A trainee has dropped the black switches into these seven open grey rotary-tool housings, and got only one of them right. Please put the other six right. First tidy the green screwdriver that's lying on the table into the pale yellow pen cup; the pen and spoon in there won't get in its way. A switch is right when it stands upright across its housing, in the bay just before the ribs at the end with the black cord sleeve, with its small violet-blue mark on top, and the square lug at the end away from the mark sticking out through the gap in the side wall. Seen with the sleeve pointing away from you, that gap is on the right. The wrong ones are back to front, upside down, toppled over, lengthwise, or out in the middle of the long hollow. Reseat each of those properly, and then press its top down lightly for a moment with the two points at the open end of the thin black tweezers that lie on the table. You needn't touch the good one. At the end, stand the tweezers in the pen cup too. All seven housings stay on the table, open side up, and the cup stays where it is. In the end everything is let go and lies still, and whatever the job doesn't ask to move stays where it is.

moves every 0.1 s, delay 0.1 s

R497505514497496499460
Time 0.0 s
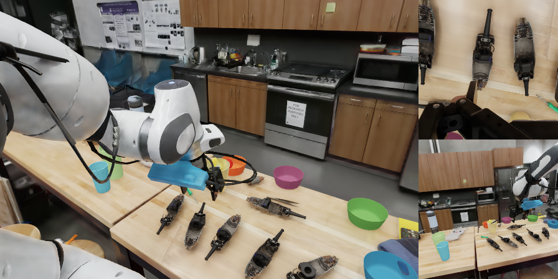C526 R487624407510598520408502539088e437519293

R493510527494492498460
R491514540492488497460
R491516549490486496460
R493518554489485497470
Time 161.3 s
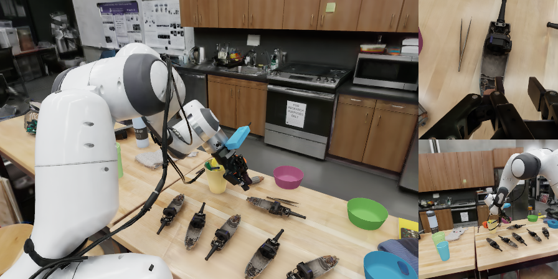C526 R528647452557579477460502408035e455536370

R534507521500500503500
R539508523500501503500
R543510524500501503500
R541511524499501503500
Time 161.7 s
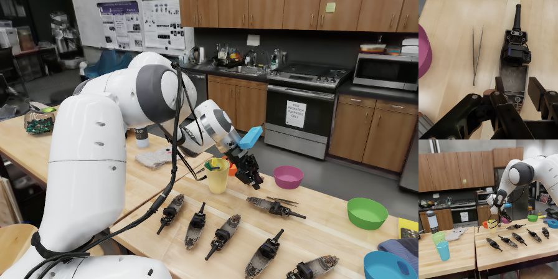C526 R539650456554580475457502410035e459542376

R536511522499501503500
R529509520499500503500e521529516
R517504514498499502500
R509505509498499502500
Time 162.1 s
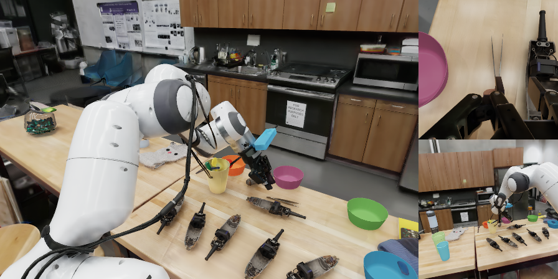C526 R550655461553581475454503411035e465550382

R503505506497499502500
R501506504497499502500
R500505503497499502500
R501505501497499502500
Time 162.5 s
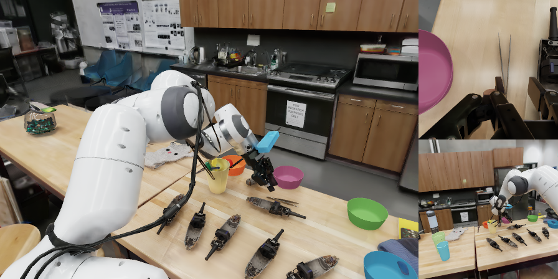C526 R552658463552582475454502411035e467554383

R501504501498499502500
R502503501
R502503502
R501500503
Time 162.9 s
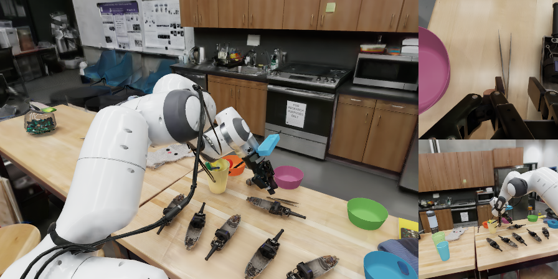C526 R552661462552582474453501412035e468556384

R500498503
R499496503
R499495503
R499495503
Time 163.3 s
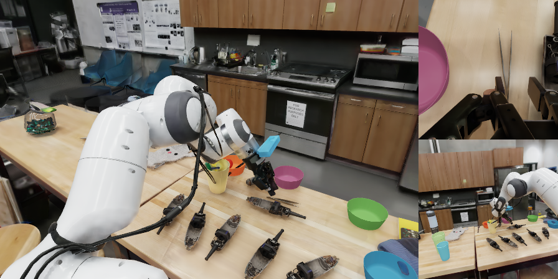C526 R552662462552582474453501412035e468557385

R500495503
R500496502
R500497500
R500498499
R499499498
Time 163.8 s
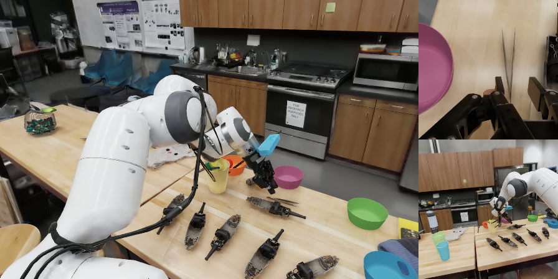C526 R553661464551582475455501411035e468557385

R499499498
R499499499
hold
hold
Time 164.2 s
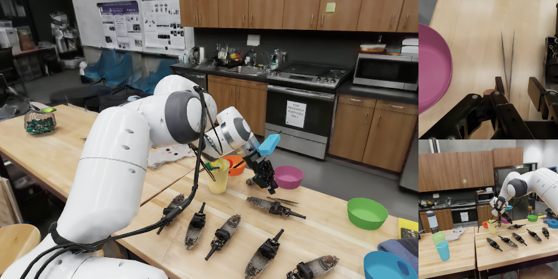C526 R553661463551582474455500411035e468557385

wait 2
R502507499
R503513499
R504514499500501500500
R504516500
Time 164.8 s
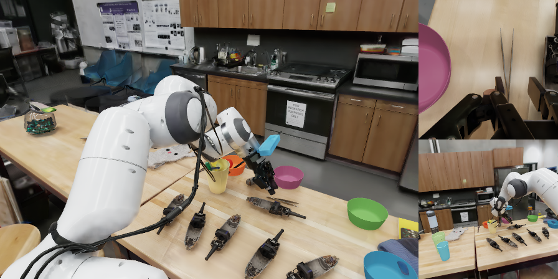C526 R553662463551582473454499411035e468557385

R505516502
R504513503
R504513504
R504512505
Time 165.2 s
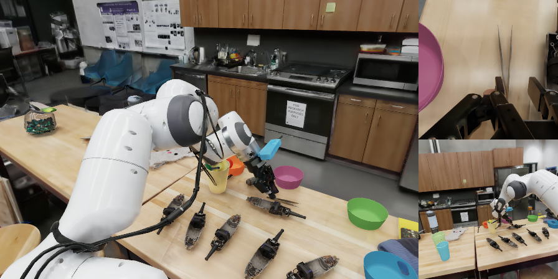C526 R553666462550582472454498411035e469559386

R504510505
R504511505
R504512505503500499500
R503510506503500499500
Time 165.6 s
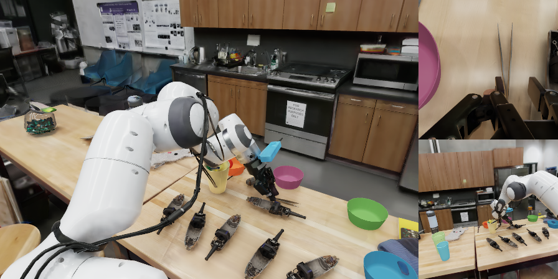C526 R553668461550582471454497411035e469560387

R503508506503500499500
R503506507503500499500
R504504507504500499500
R504504506504500499500
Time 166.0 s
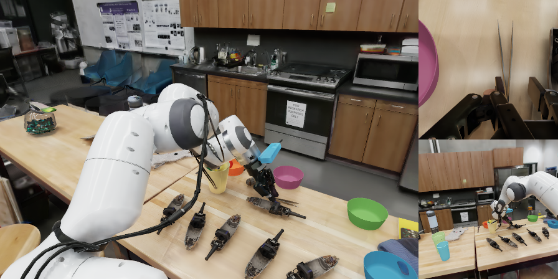C526 R553669461550582471454496411035e469561387

R504504506503500499500
R503504504503501499500
R501503503
R500502502
